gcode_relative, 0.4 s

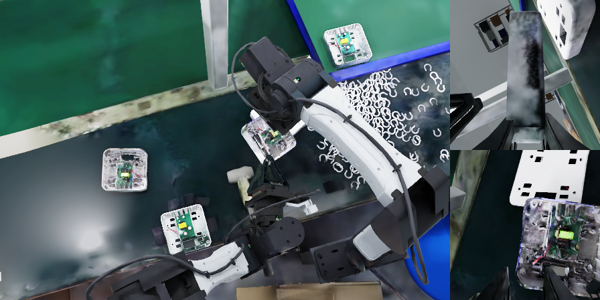R 326 -177 173, 20 5 -98, -87 -45 -20, 26. L 237 -154 99, 96 -25 -13, -1 45 -89, 22. Camera 56 -10 1047, 24 -7 -97, -27 -96 0

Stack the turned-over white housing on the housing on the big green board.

T1 G91 G1 X10.8 Y2.5 Z-32.9 A0.6 B2.8 C-7.5 S26.3
T2 G91 G1 X0.0 Y0.0 Z0.0 A0.0 B0.0 C0.0 S0.0
